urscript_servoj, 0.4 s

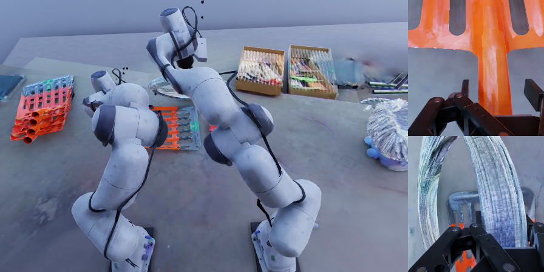R joints -124 -44 133 -55 21 87 -72, 636 19 341, 4 -18 -98, -100 1 -4, 49. L joints -42 42 59 -111 -43 125 -57, 590 423 96, -3 2 -100, -100 -7 3, 71. Camera -188 -17 1093, 56 -1 -83, -4 -100 -2
servoj([-2.1712, -0.7761, 2.3208, -0.9570, 0.3598, 1.5165, -1.2550]) # right
rq_move(114) # right
servoj([-0.7389, 0.7391, 1.0223, -1.9399, -0.7526, 2.1875, -0.9965]) # left
rq_move(50) # left

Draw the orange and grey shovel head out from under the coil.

servoj([-2.1929, -0.7951, 2.3278, -0.9445, 0.3699, 1.5193, -1.2619]) # right
rq_move(225) # right
servoj([-0.7127, 0.7335, 0.9898, -1.9457, -0.7795, 2.2249, -0.9679]) # left
rq_move(166) # left
